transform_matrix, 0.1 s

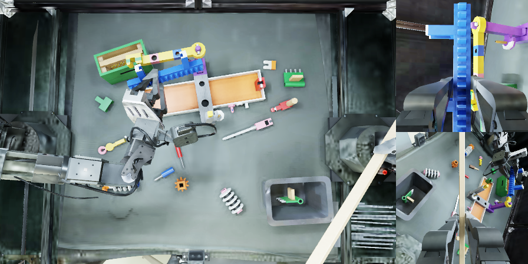R -6 -297 337, -2 68 -73, 72 51 46, 8. L 149 87 205, 92 -22 -31, -34 -11 -93, 21. Camera -5 -7 717, 7 1 -100, 1 -100 0
right matrix: -0.690 0.724 -0.018 -0.006 0.519 0.512 0.685 -0.297 0.505 0.463 -0.729 0.337; gripper: 0.008
left matrix: -0.173 -0.343 0.923 0.149 -0.968 -0.114 -0.224 0.087 0.182 -0.932 -0.312 0.205; gripper: 0.021

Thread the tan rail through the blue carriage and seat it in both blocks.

right matrix: -0.695 0.718 -0.014 -0.005 0.519 0.516 0.681 -0.294 0.497 0.466 -0.732 0.337; gripper: 0.000
left matrix: -0.246 -0.156 0.957 0.149 -0.961 -0.091 -0.262 0.078 0.128 -0.984 -0.127 0.190; gripper: 0.000
